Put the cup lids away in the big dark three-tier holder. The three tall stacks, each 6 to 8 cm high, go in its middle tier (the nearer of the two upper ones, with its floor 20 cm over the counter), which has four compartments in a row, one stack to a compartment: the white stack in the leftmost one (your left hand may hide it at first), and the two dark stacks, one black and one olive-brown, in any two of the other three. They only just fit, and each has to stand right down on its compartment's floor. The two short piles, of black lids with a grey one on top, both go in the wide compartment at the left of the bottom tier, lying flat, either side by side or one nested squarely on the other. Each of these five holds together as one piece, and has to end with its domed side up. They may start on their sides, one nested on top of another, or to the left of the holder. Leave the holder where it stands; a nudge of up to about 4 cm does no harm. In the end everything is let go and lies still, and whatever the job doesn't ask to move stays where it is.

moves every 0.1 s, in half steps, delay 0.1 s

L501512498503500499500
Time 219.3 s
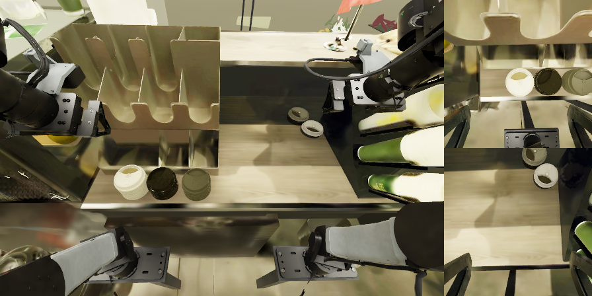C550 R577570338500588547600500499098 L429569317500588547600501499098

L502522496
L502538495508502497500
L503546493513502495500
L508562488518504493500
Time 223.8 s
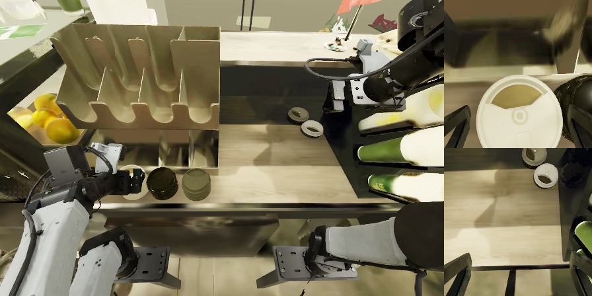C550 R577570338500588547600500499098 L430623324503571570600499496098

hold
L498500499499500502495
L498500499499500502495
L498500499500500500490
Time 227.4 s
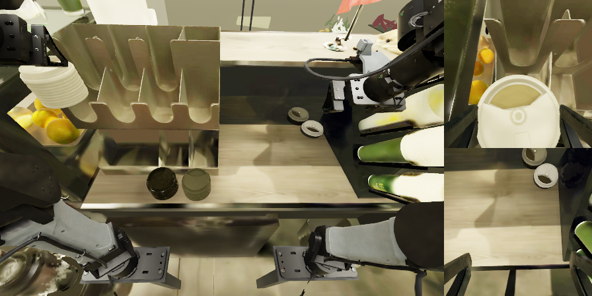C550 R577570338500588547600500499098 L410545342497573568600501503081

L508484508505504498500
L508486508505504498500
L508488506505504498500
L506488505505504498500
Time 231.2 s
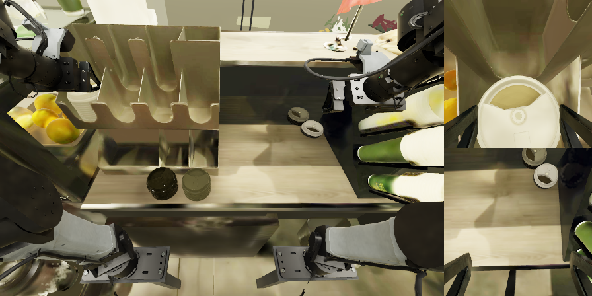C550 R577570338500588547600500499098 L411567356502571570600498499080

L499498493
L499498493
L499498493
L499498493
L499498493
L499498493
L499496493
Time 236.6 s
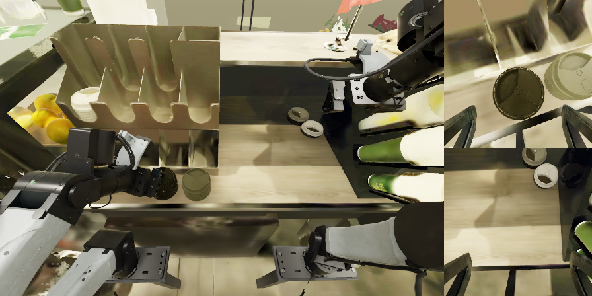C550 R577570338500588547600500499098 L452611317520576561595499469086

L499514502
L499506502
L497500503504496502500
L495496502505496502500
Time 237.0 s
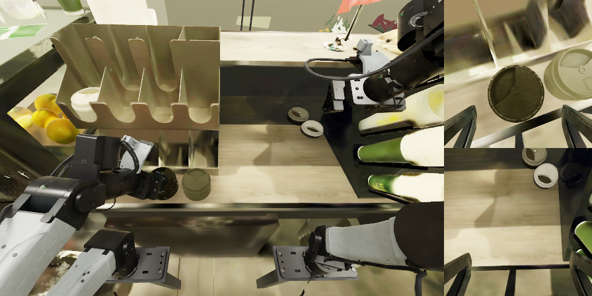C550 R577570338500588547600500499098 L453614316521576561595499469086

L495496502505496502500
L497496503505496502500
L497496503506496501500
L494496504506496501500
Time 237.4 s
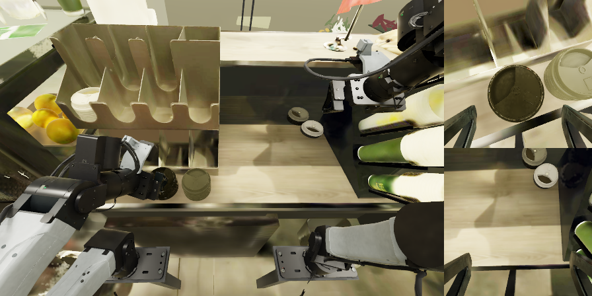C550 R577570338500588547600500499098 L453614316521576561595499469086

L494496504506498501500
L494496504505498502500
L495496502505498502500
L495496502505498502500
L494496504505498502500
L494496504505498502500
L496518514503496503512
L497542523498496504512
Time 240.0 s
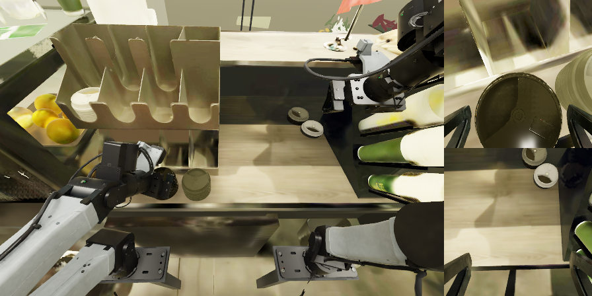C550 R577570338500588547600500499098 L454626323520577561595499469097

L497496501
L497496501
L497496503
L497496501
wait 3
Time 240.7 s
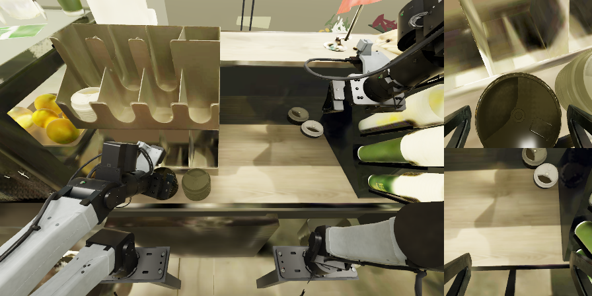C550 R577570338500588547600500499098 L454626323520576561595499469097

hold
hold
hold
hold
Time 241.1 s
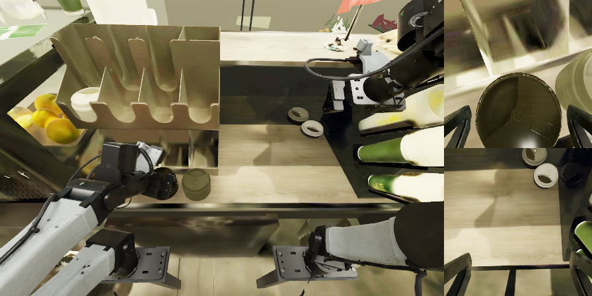C550 R577570338500588547600500499098 L454626323520576562595500470097

L499500502500500500495
L499500502500500500495
L500500500500500500490
L500500500498500499490
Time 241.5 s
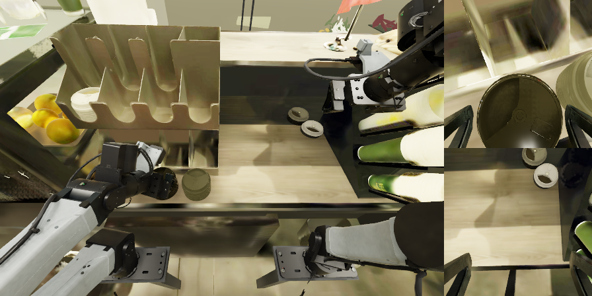C550 R577570338500588547600500499098 L454626324519576563595500470089

L500502500498500499490
L500500500498500499490
L500500500500500500490
L500500500500500500490
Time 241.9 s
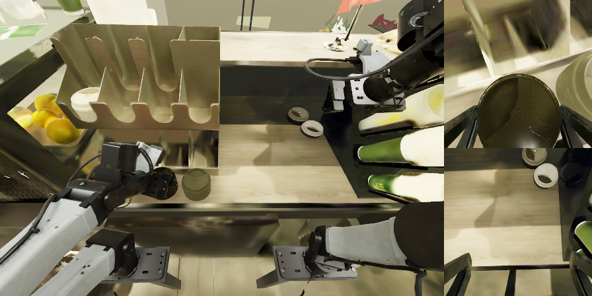C550 R577570338500588547600500499098 L454626324519576563595500470081

L500500500500500500495
L500474500498500499495
L500448500498500499495
L501414503500500500505
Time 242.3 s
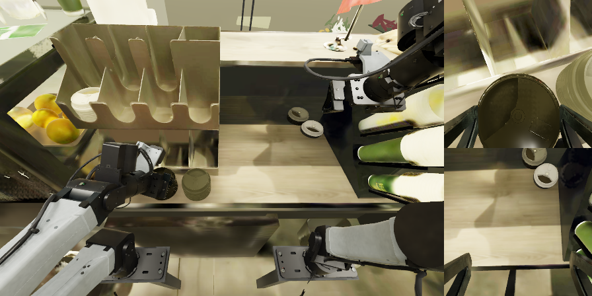C550 R577570338500588547600500499098 L454625322519578560595500470081

L502384514507500499500
L497356521510496498500
L490346517507492499500
L480340515505488498500
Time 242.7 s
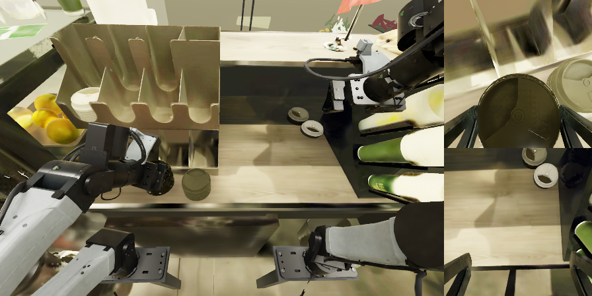C550 R577570338500588547600500499098 L454610322518578560596500471081

L475342513504484500500
L468344512505482498500
L466348511507480499500
L465352511509480500500
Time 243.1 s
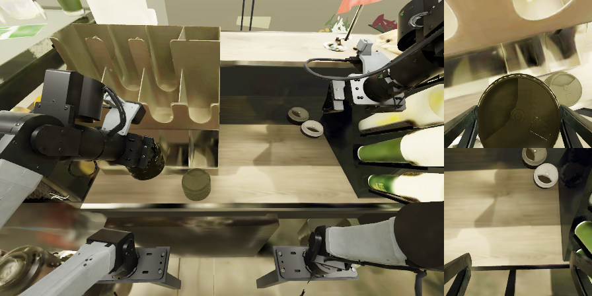C550 R577570338500588547600500499098 L450584321514579559598499478081

L465356509509480500500
L464362512512480499500
L465368515513480499500
L465378530515480500500
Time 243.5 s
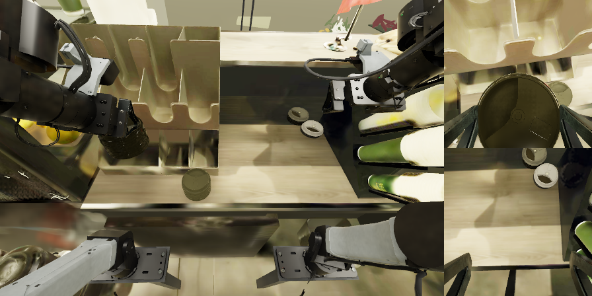C550 R577570338500588547600500499098 L445564322509578562599500487081

L465386544515482500500
L464414561511484500500
L467436573506486501500
L473466571500488500500
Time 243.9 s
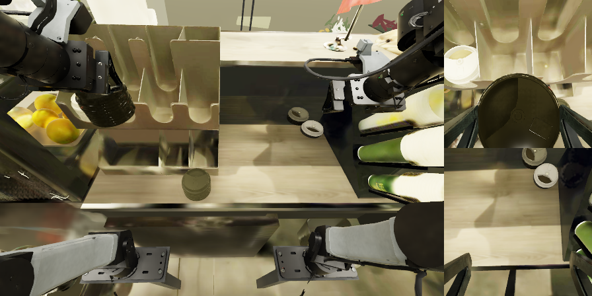C550 R577570338500588547600500499098 L440548332503574567600500496081

L477484566496490500500
L481488542498492499500
L484488530
L486488518
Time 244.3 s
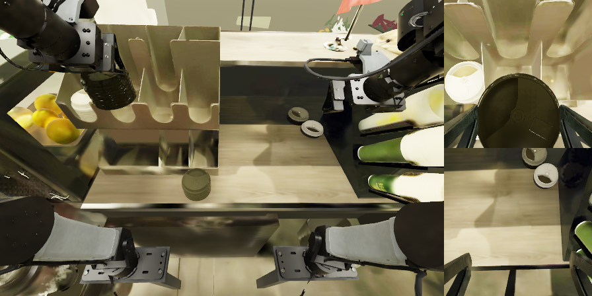C550 R577570338500588547600500499098 L439548341501577564600500498081

L486488516
L488488512
L491486511
L490486507
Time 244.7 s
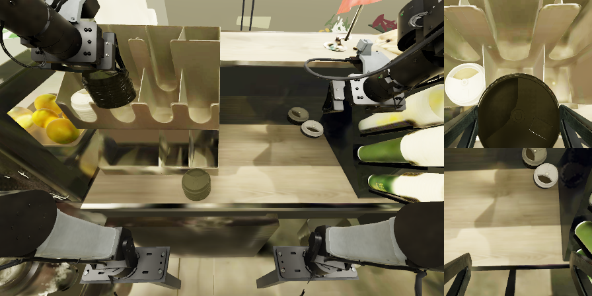C550 R577570338500588547600500499098 L438548342501577563600500499081

L490486507
L490486507
L490486507
L490486507
L490486507
L490486507
L494490504
L497494503
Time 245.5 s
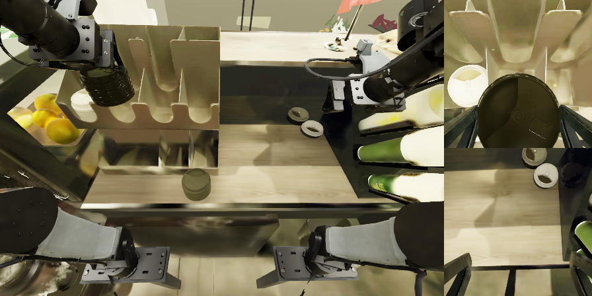C550 R577570338500588547600500499098 L437547343500576565600500500081

L499496502
L499496502
hold
hold
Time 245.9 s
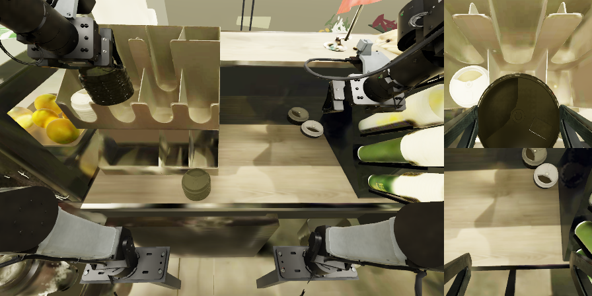C550 R577570338500588547600500499098 L437546343500576565600500501081

hold
L501502518
L500508535
L499514548497500501500
L500518548
L501518547
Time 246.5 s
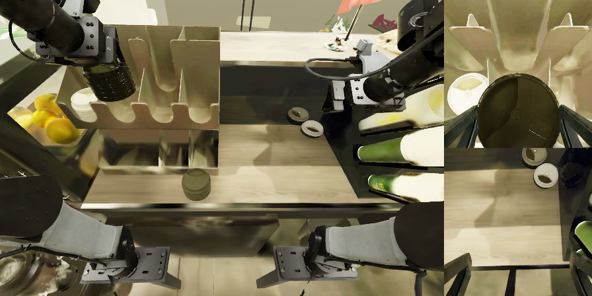C550 R577570338500588547600500499098 L437548349500576565600500501081

L500516544
L499528526
L501542512
L503560497
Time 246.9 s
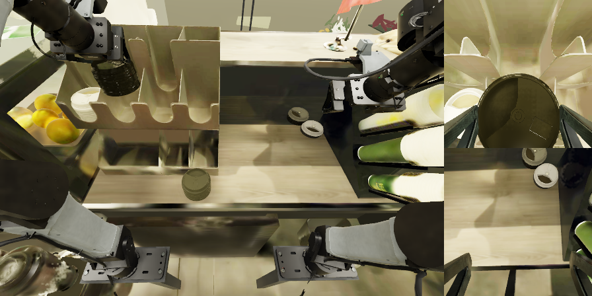C550 R577570338500588547600500499098 L436552357500575566600500501080

L504558486
L502552481
L501560483
L501560487
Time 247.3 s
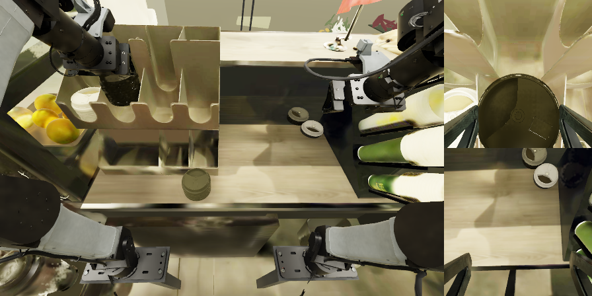C550 R577570338500588547600500499098 L436558357500574567600500501080

L502566490491500500500
L503552493493500501500
L503530488
L504512486
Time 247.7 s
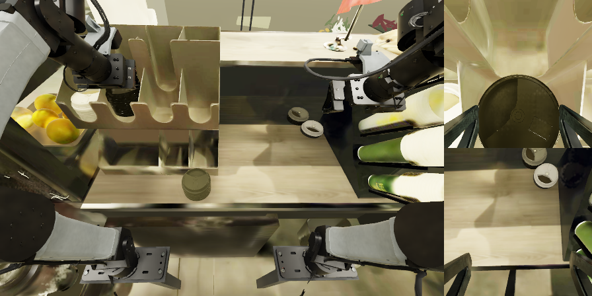C550 R577570338500588547600500499098 L436566357500576565600500501080

L501512487
L501512487
L501510487
L503512488
L501512487
L501510487
L501510487
L501510487
L501510487
L501510487
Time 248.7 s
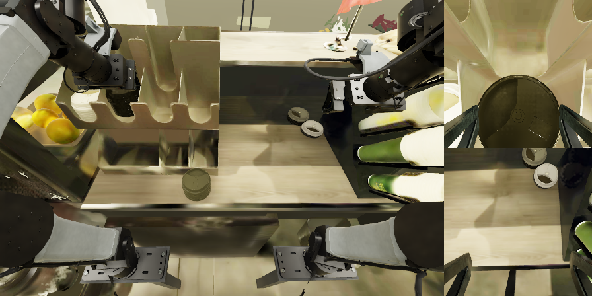C550 R577570338500588547600500499098 L436566357500576565600500501080

L500510491
L498506495
L499504497
L499504497
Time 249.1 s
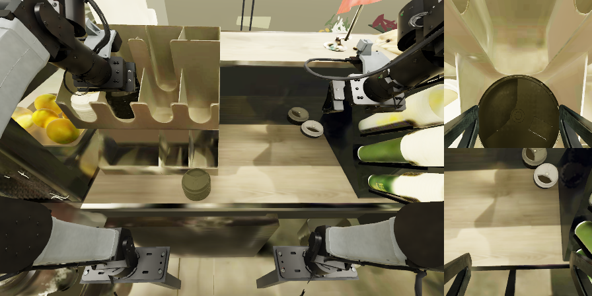C550 R577570338500588547600500499098 L436567356500576565600500501080

L499504497
L499504497
L499504497
L499504497
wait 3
L498502499498500499514
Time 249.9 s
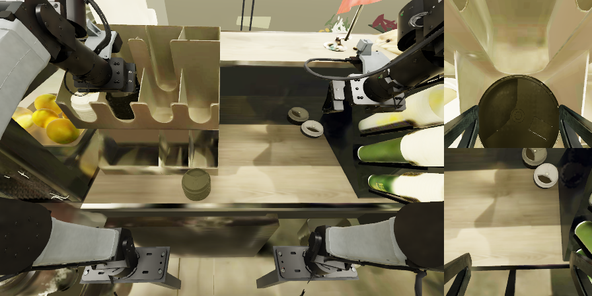C550 R577570338500588547600500499098 L436567356499576565600500501080

L498500499498500499506
hold
L500508504
L500508504
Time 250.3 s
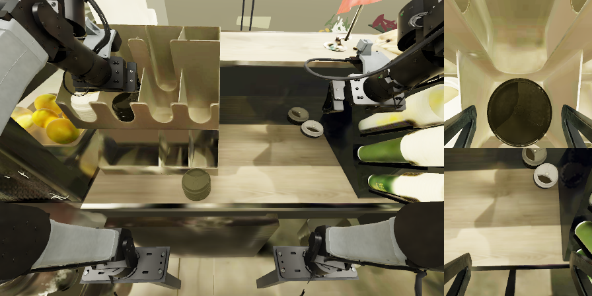C550 R577570338500588547600500499098 L437566355499576566600500501086

L500508504
L500508504
L499508506
L499508506
L499506506
L500506504
L499506506
L499506506
L499506506
L499506506
L499506506
L499506506
L499504506
L499504506
L499504506
L500504504
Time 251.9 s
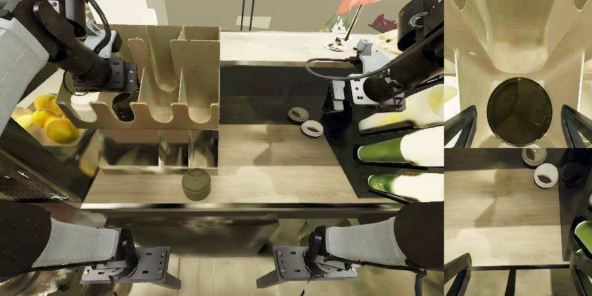C550 R577570338500588547600500499098 L437567355499576565600500501085

L500504504
L500486500
L501468494
L500448470
L500428450509502500500
L518446425511506500500
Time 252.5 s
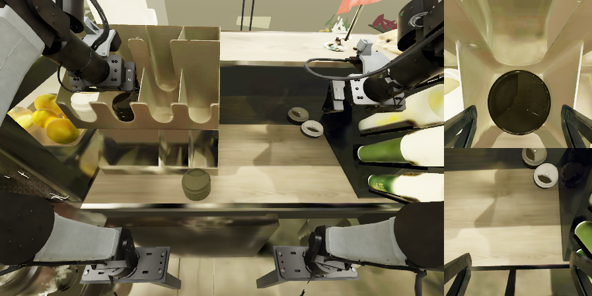C550 R577570338500588547600500499098 L436565351499581559600500502085

L536466404511510500500
L562510401508520501500
L579554411502526501500
L585588433498532499500
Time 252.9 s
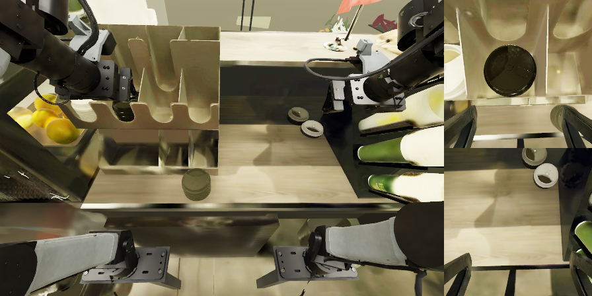C550 R577570338500588547600500499098 L444565335503579561600502492085

L584600443497532497500
L585604448499534497500
L586604449502538496500
L586606451504538495500
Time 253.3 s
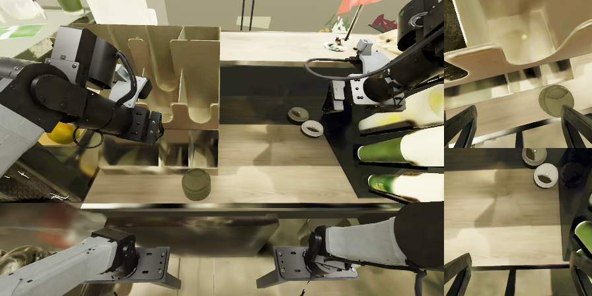C550 R577570338500588547600500499098 L459584327516580558596502472085

L584608450504538495500
L576602453505536494500
L565596457505532494500
L552580466505526494500
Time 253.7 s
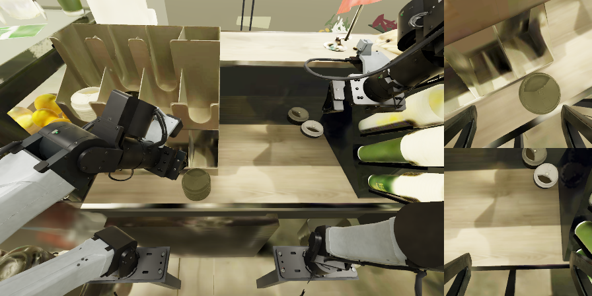C550 R577570338500588547600500499098 L472602320529578556588501452085

L545570474502520495500
L533552484502514496500
L525540487502510496500
L517526492502506496500
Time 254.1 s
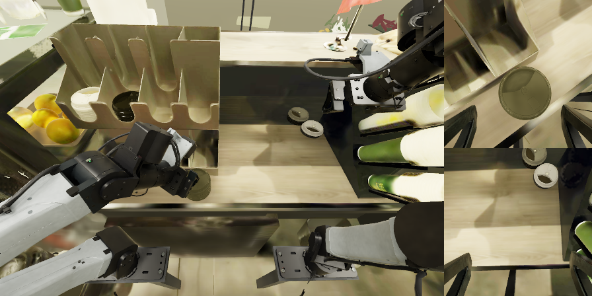C550 R577570338500588547600500499098 L477612318535577554583501444085

L512520492502504496500
L510512493
L508506492
L507502494
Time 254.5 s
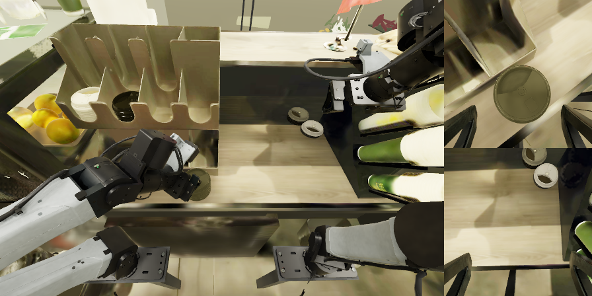C550 R577570338500588547600500499098 L478614318535577554583502444085

L507500494
L507500494
L507500494
L509500495
L507500494
L507500494
L506500496
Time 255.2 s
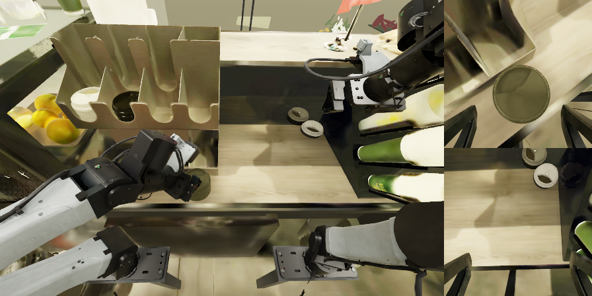C550 R577570338500588547600500499098 L478614317536576554582501443085

L506500496
L504500495
L504500495
L504498495
L504498495
L504498495
L504498495
L504498495
L503498497
L503500497
L504500500
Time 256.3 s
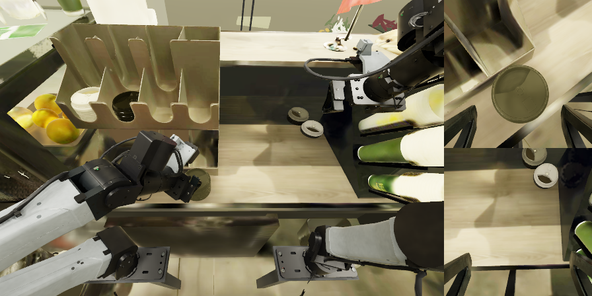C550 R577570338500588547600500499098 L478614317536576554582501443085

hold
hold
L508522508496502500512
L514542517492502503512
